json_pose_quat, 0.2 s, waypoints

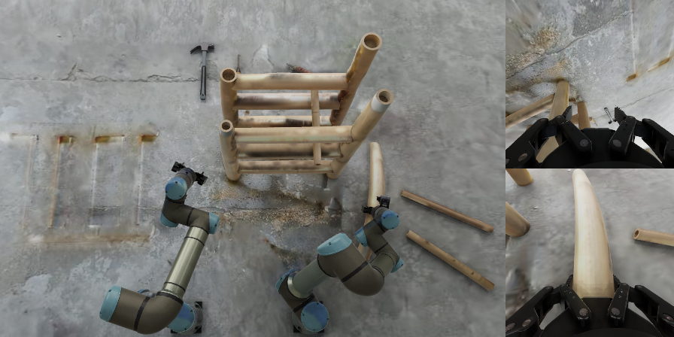R 491 -613 32, 36 -7 -93, -21 -98 -1, 77. L 607 238 307, 53 -8 -84, 41 89 17, 88. Camera 2 3 2158, 31 -1 -95, 0 -100 1
{"right": {"position": [0.491, -0.613, 0.032], "rotation": [0.017, 0.977, -0.103, 0.188], "gripper": 0.077}, "left": {"position": [0.607, 0.238, 0.307], "rotation": [0.281, 0.230, 0.931, 0.024], "gripper": 0.088}}

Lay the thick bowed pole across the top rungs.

{"right": {"position": [0.491, -0.614, 0.061], "rotation": [0.019, 0.976, -0.103, 0.190], "gripper": 0.036}}
